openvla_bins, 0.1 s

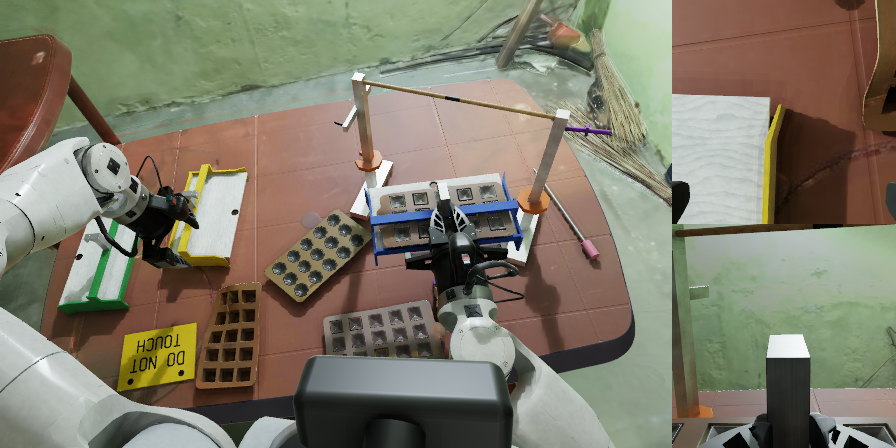R 172 -18 751, -4 -80 60, 99 -12 -9, 14. L -286 39 914, 37 48 80, -2 86 -50, 82. Camera 851, -14 -55 -82

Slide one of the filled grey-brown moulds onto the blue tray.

131 116 132 129 136 141 1 128 128 128 128 128 128 254
